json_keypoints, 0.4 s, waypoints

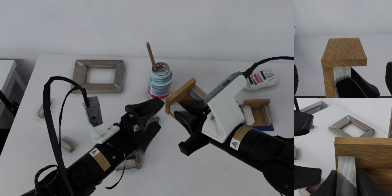R 272 -22 299, 63 64 -44, 71 -70 1, 17. L 265 37 293, 72 -69 -3, 2 -2 100, 84. Camera -5 38 762, 56 3 -83, 6 -100 0
{"right": {"points": [197.0, -98.9, 352.4, 259.3, -9.5, 299.0, 285.6, -35.2, 299.2]}, "left": {"points": [177.7, 119.5, 295.9, 265.5, 35.7, 344.9, 263.8, 37.9, 240.8]}}

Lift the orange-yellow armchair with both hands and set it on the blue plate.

{"right": {"points": [197.0, -98.7, 352.3, 264.5, -14.4, 298.8, 280.4, -29.9, 299.0]}, "left": {"points": [193.7, 106.0, 298.5, 279.3, 24.0, 353.8, 280.5, 21.2, 249.6]}}
